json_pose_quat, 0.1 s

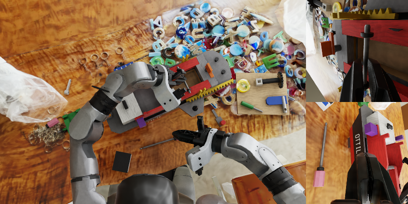R 197 -62 124, 21 85 -48, 66 24 71, 0. L 350 -78 115, 18 -69 -70, -31 63 -71, 6. Camera 117 -2 846, 23 1 -97, 4 -100 0
{"right": {"position": [0.197, -0.062, 0.124], "rotation": [0.097, -0.359, -0.782, -0.500], "gripper": 0.000}, "left": {"position": [0.350, -0.078, 0.115], "rotation": [0.023, -0.181, 0.903, -0.390], "gripper": 0.006}}

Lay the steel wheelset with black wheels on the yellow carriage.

{"right": {"position": [0.197, -0.061, 0.124], "rotation": [0.096, -0.358, -0.783, -0.500]}, "left": {"position": [0.351, -0.078, 0.123], "rotation": [0.033, -0.172, 0.902, -0.395], "gripper": 0.000}}
